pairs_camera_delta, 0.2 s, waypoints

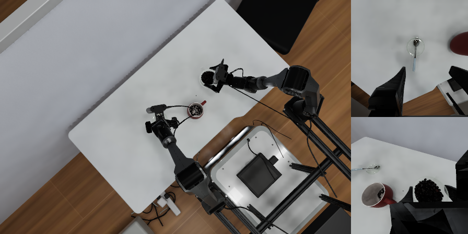R 176 -205 1251, -72 -20 67, 34 -94 8, 88. L -66 37 1208, -2 0 100, 99 -17 2, 100. Camera 1364, 0 -9 -100

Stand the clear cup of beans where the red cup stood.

R: position x=+10 y=-33 z=+18 rotation rx=+0.9 ry=-2.0 rz=+4.1 grip=-40 | L: position x=-11 y=-20 z=+20 rotation rx=-1.1 ry=+0.3 rz=+2.9
